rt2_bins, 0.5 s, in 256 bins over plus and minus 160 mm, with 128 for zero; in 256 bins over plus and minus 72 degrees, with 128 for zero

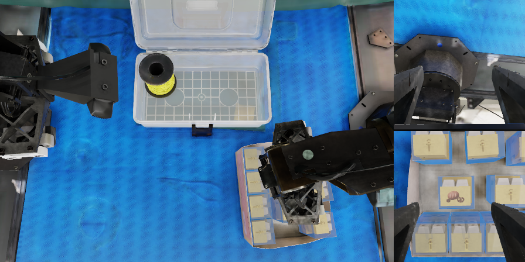R -108 -175 192, 4 -42 -91, -100 -7 0, 62. L -30 243 277, -2 20 -98, -99 -12 0, 56. Camera -138 10 678, 20 0 -98, 1 -100 0

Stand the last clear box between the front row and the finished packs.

1 128 128 128 128 128 128 0 128 128 128 128 128 128 27
